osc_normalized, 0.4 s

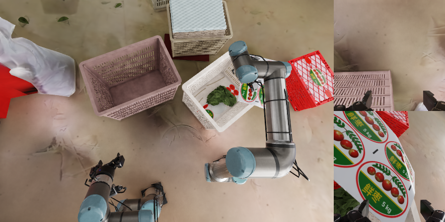R 484 -508 373, -48 -43 -77, -84 -2 53, 88. L 372 361 420, 46 2 -89, -3 100 1, 88. Camera 354 81 1186, 19 -9 -98, -35 -94 2

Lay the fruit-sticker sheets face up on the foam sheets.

[0.368, -0.028, -0.111, 0.021, 0.593, 0.588, -1.00, 0.000, 0.000, 0.000, 0.000, 0.000, 0.000, -1.00]
